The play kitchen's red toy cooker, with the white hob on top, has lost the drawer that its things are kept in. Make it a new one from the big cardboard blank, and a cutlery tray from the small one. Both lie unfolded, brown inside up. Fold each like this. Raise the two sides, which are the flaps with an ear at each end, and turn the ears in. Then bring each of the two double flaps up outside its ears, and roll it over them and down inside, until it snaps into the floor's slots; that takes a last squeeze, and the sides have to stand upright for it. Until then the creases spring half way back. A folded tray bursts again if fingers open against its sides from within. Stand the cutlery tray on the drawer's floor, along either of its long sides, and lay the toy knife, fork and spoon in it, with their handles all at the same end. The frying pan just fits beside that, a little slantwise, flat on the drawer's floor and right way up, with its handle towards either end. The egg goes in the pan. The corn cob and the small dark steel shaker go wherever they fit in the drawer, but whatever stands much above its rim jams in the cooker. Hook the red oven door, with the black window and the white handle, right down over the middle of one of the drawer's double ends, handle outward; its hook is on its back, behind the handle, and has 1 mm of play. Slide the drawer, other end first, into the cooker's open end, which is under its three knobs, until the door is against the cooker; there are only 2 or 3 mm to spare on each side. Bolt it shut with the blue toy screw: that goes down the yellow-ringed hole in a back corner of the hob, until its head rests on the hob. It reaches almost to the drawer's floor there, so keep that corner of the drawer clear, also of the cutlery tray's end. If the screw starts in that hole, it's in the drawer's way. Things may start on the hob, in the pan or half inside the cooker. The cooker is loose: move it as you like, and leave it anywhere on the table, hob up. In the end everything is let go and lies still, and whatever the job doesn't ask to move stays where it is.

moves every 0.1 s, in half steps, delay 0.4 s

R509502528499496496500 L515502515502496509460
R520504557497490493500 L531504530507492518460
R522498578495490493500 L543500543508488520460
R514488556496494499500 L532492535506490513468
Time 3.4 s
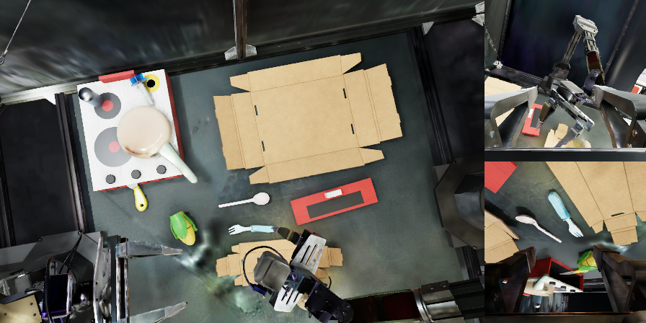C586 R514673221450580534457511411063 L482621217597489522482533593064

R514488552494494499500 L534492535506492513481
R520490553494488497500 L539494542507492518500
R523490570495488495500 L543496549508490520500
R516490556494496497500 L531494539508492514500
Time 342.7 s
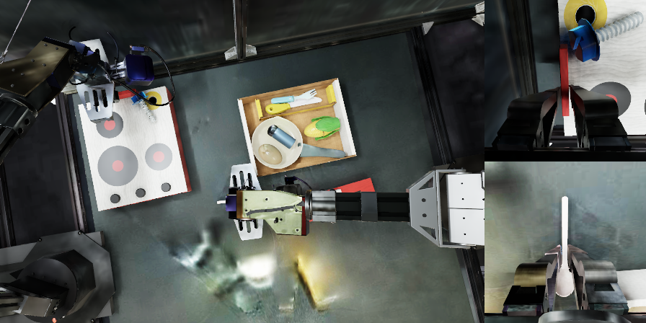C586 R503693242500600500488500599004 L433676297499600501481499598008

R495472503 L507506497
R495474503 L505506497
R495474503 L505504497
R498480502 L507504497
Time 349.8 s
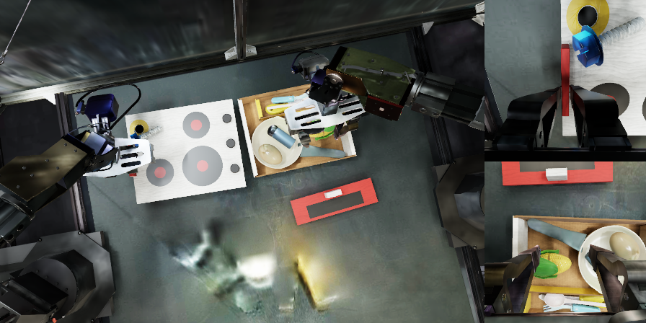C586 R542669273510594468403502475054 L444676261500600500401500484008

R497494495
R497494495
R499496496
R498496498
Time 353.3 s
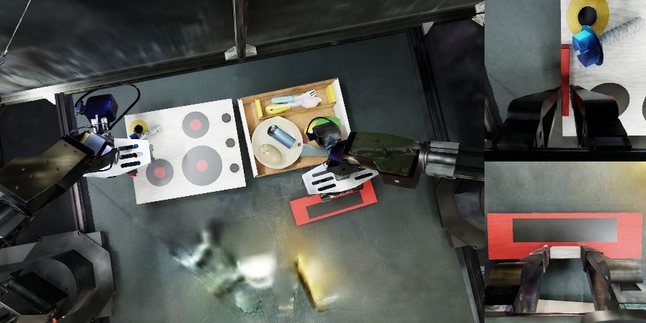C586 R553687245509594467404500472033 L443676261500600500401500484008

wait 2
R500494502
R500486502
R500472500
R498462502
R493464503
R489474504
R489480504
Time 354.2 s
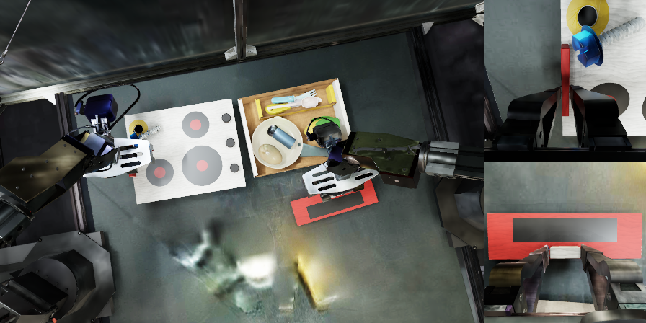C586 R554687245510594466404501472033 L443676261500600500401500484008

R489482504
R489482504
R491484504
R491488502
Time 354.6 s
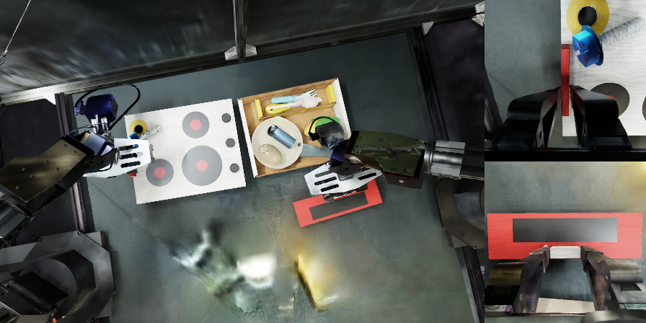C586 R554684245511593466404501472033 L443676261500600500401500484008

R496494501
hold
hold
hold
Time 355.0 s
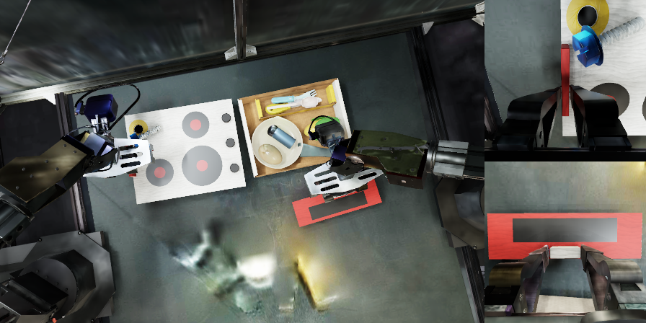C586 R554683245510594466404500472033 L443676261500600500401500484008

R500452500
R500406500
R501382504501500504490
R502382509501502506490
R506414523498508520490
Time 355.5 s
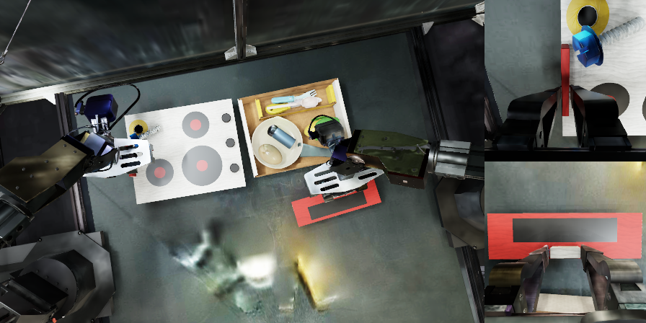C586 R553681245509594467404500472033 L443676261500600500401500484008

R511444537496512532490
R515472550497514538490
R518492552496514540490
R518502552496514540490
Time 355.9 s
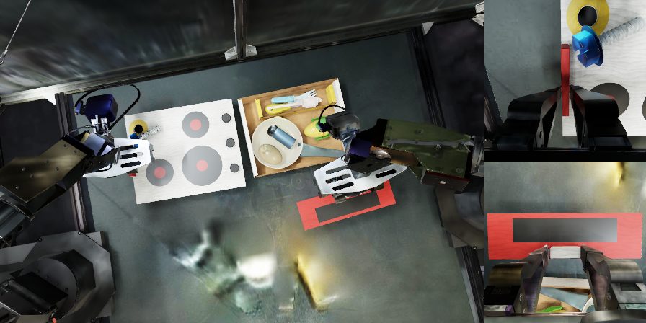C586 R553662246505594467404496473033 L443676261500600500401500484008

R520508555494516540490
R520508555494516540490
R518510554494518540490
R512510533511478537490
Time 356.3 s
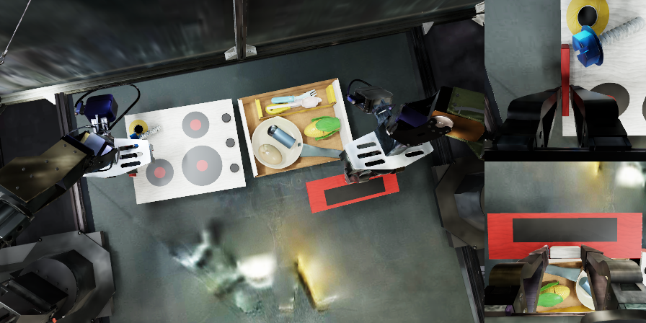C586 R555655255480592466406472481033 L443676261500600500401500484008

R506510511532440535490
R501512494545416533490
R499512494547414533490
R497512493547412533490
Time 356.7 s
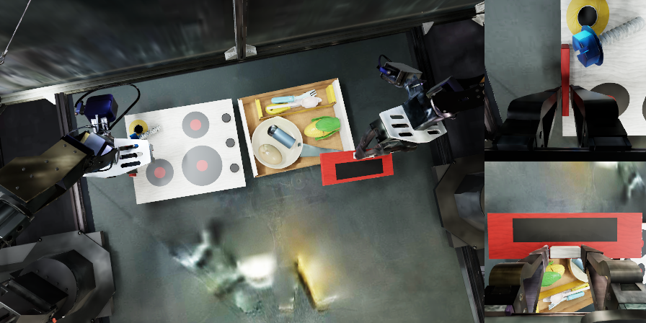C586 R559655266455583468415449486034 L443676261500600500401500484008

R498512491547412533490
R498512491547412531490
R498510491547412531490
R498510491549412532490
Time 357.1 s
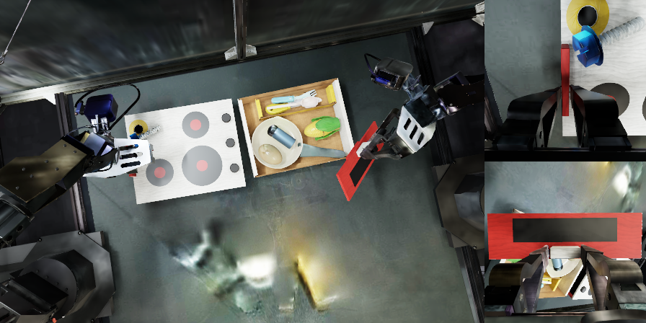C586 R559654267452582469448445435034 L443676261500600500401500484008

R500510492548412534490
R506510513530452534490
R514512531507490536490
R518510552492514539490
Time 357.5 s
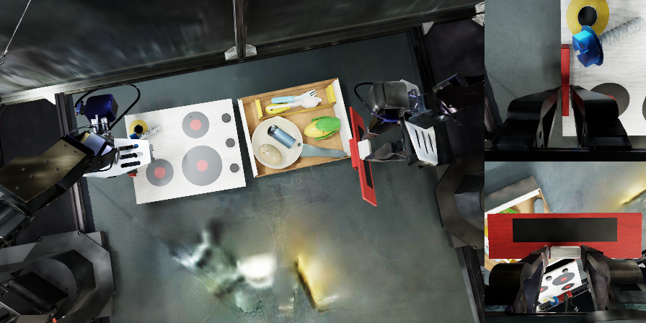C586 R559654267452582469505467406034 L443676261500600500401500484008

R522510557490518539490
R518508554488518540490
R517510550488518540490
R517514550486518540490
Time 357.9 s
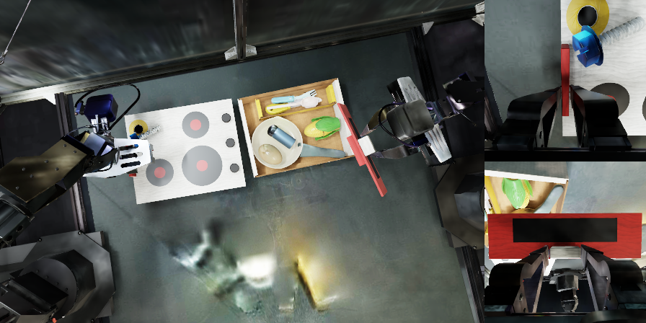C586 R560654270442576470538492408034 L443676261500600500401500484008

R517516550486518540490
R514534543484516540490
R511550537485516538490
R506542520487512524490
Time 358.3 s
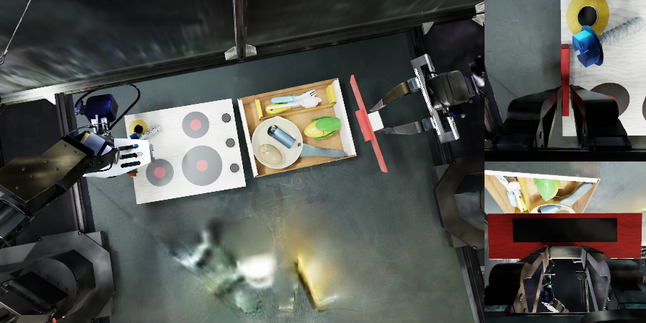C586 R564654282422558476530500405034 L443676261500600500401500484008

R503544505488506510490
R499548494489502502490
R500550492492500500490
R502546492492502500490
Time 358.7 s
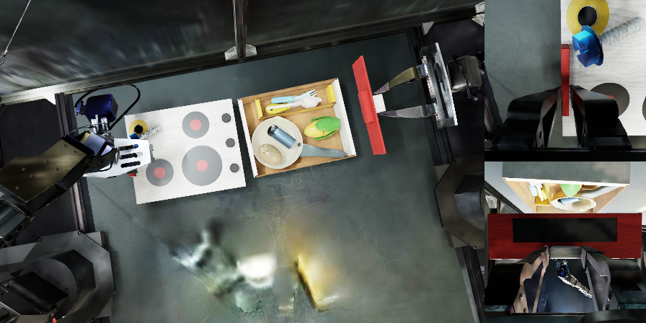C586 R567658290409538482522504402033 L443676261500600500401500484008

R502540490492502500490
R502534490492502500490
R502530490492502500490
R502530490492500498490
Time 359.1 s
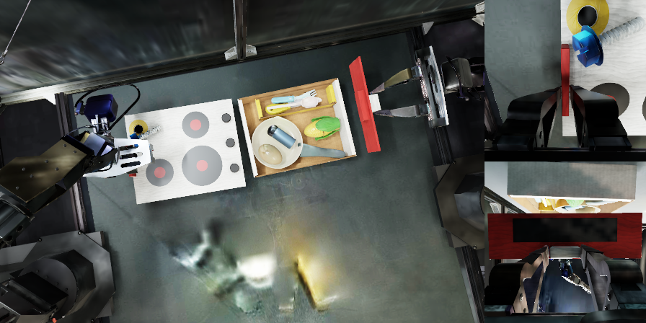C586 R567664291408536482520504402034 L443676261500600500401500484008

R502530490492500498490
R502530490494500499490
R502522490494502501490
R502516490494502501490
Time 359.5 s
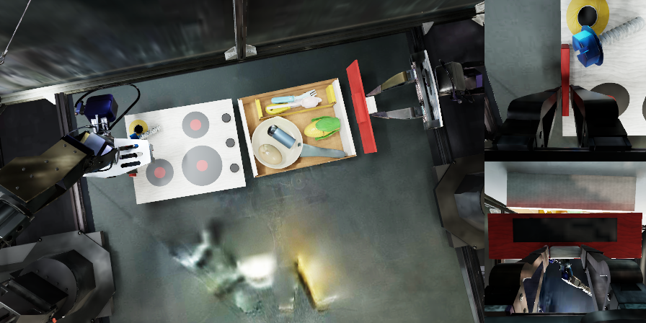C586 R567668291408535482520503402034 L443676261500600500401500484008

R502514490492502500490
R502512490492500498490
R502512488492500498490
R502512488494500499490
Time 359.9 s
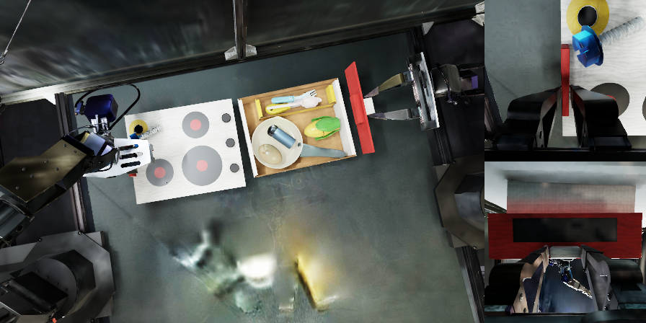C586 R567670292408535482520503402034 L443676261500600500401500484008

R502508490
R501506494
hold
hold
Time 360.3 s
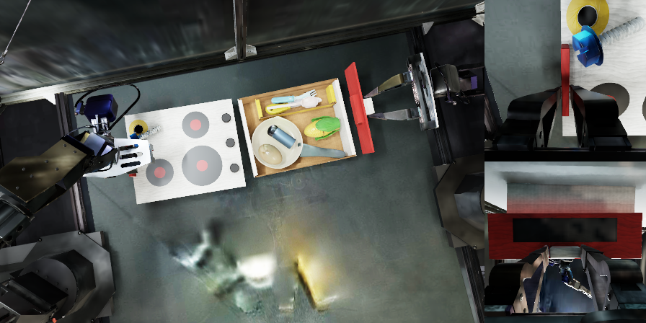C586 R567671291408535482520502402034 L443676261500600500401500484008

hold
hold
hold
R488502498
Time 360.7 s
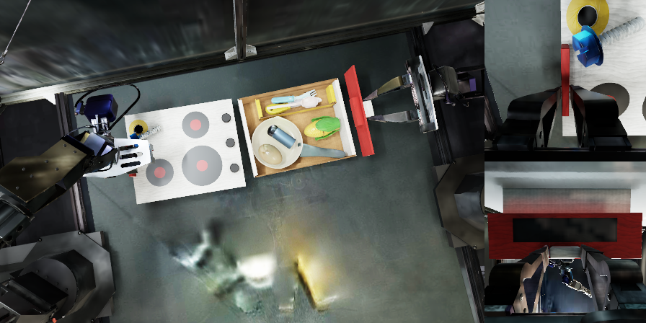C586 R567672290408535481520500402034 L443676261500600500401500484008

R478506498
R471508494
R469508492
R478508496
R485510501
R491516504
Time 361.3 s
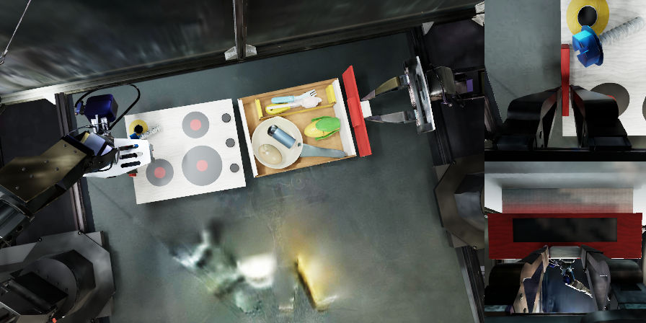C586 R565673290408535482519500402034 L443676261500600500401500484008

R493520503
R495514503
R495514503
R495514503
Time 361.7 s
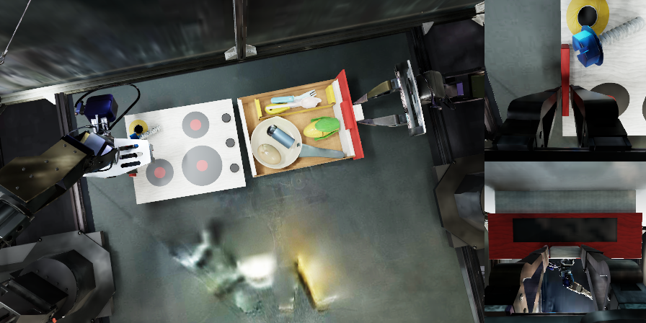C586 R563675289408535481519499402034 L443676261500600500401500484008

R495516503
R495510505
R495508503
R495510503
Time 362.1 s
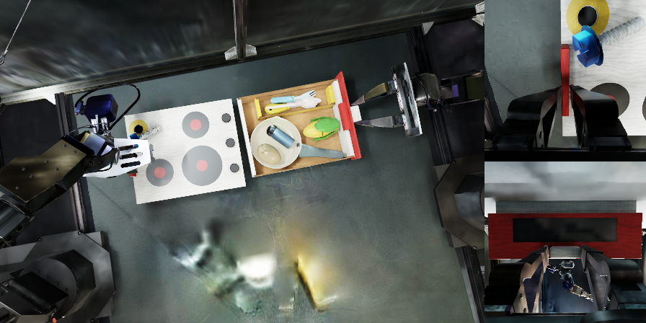C586 R562678289408535482519499402034 L443676261500600500401500484008

R495510503
R495508503
R495504503
R495504503
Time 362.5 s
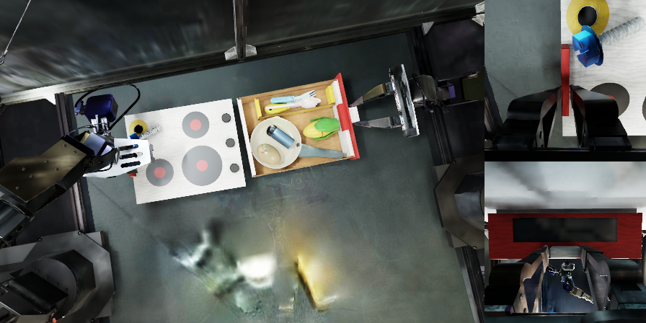C586 R562680289408535482519499402034 L443676261500600500401500484008

R497504504
R497502504
R498502502
R498502502
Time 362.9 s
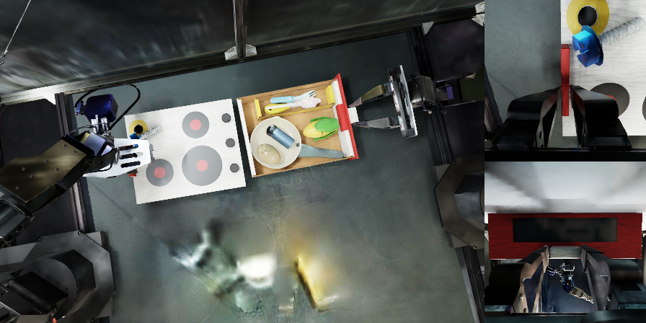C586 R562681289408535482519499402034 L443676261500600500401500484008

R498502502
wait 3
R500500500 L502500502498496500493
R500496500 L501500506500492500493
L501500504500492500493
L501500506
L501500506
L503500505
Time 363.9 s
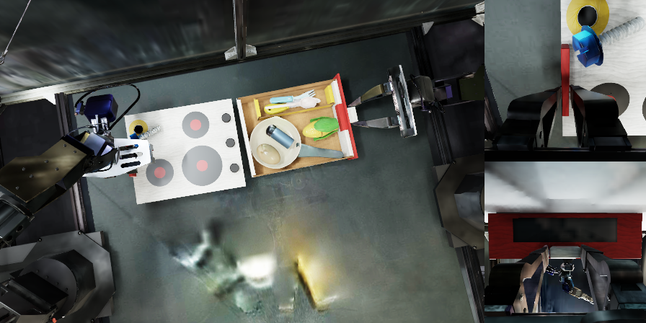C586 R562681289408535481520500402034 L443676261500600500401500483008

L503500505
L501500506
L501500504
L501500504
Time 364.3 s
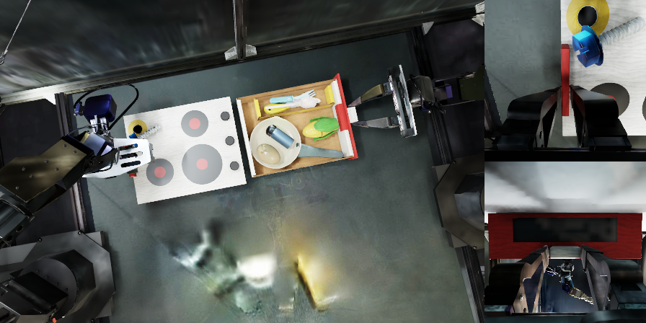C586 R562681289408535481520500402034 L443676261500600500402500481008

hold
hold
hold
hold
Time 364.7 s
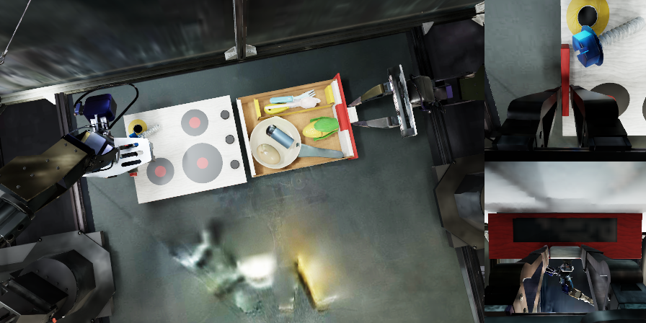C586 R562681289408535481520500402034 L444676261500600500402500480008

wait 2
R494498499
R488498498
R478498496
R474500495
R480500496
R482500499
R484500499
R480500498
R480502496
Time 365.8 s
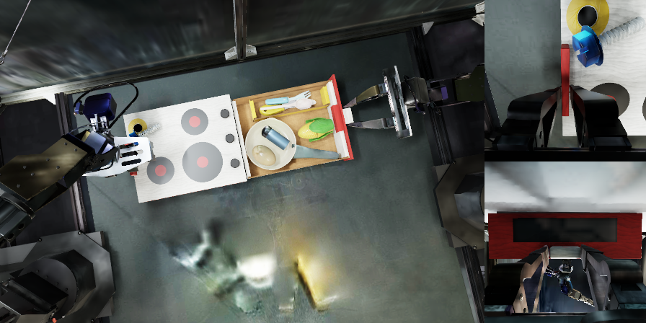C586 R559681289408536481520501402034 L444676261500600500402500480008

R480502498
R480502498
R486502499
R492504498
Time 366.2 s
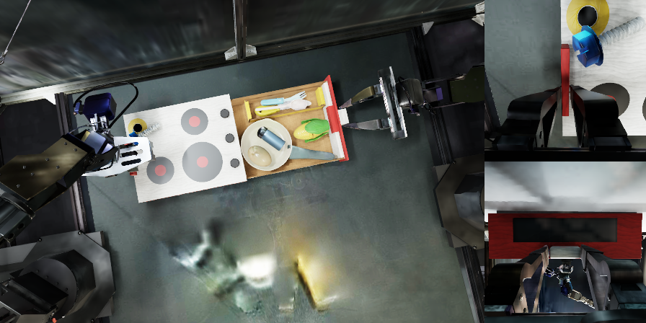C586 R556681288408536481520501402034 L444676262500600500402500480008

R496504499
R498504502
R500504502
R500504502
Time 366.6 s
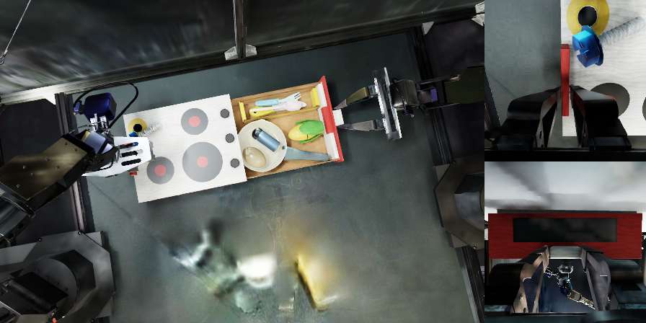C586 R554680288408535481520501402034 L444676262500600500402500480008

R500504500
hold
hold
hold
hold
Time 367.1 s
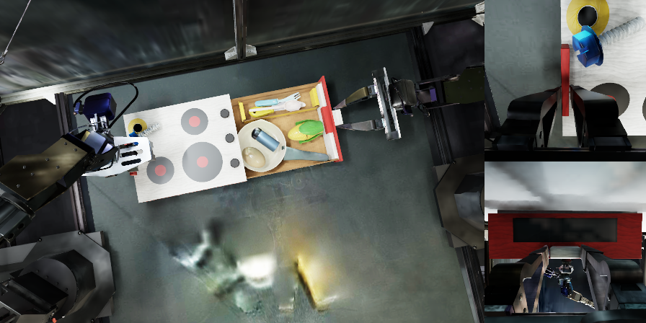C586 R553681288408535481520501402034 L444676262500600500402500480008

R496498499500500500514
R494494499500500500511
R482496497500500500509
R470496496
R447496488
R430498484
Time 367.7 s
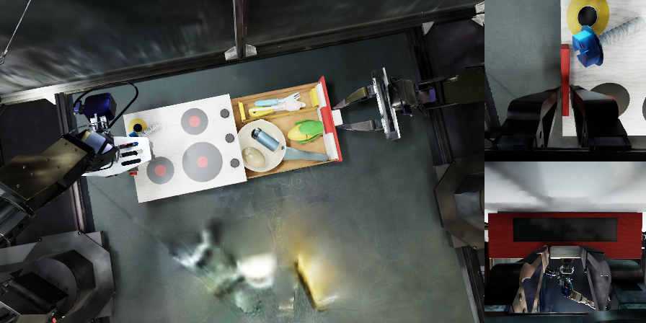C586 R553681288408536481520500402039 L444676262500600500402500480008

R438500484
R436500486
R429498488
R435498489
